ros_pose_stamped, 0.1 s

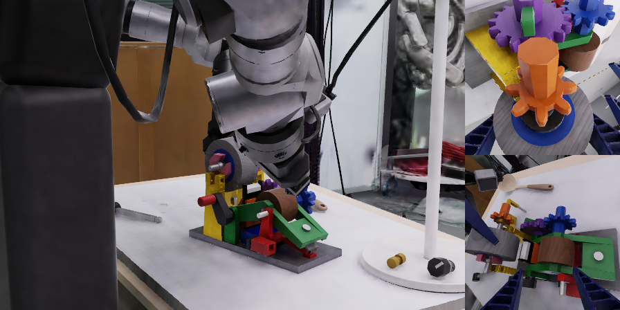R 268 -66 142, 52 69 -50, 41 -72 -56, 58. L 273 77 133, -33 -62 -71, 22 -78 58, 90. Camera -261 -909 385, 47 86 -21, 88 -48 0
right_pose: {position: {x: 0.2681, y: -0.0660, z: 0.1424}, orientation: {x: -0.862, y: -0.092, z: -0.343, w: 0.362}}
right_gripper: {position: 0.0579}
left_pose: {position: {x: 0.2727, y: 0.0769, z: 0.1328}, orientation: {x: 0.924, y: 0.050, z: -0.195, w: 0.326}}
left_gripper: {position: 0.0899}

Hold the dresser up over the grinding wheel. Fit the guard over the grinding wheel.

right_gripper: {position: 0.0580}
left_pose: {position: {x: 0.2725, y: 0.0767, z: 0.1289}, orientation: {x: 0.924, y: 0.049, z: -0.194, w: 0.326}}
left_gripper: {position: 0.0498}
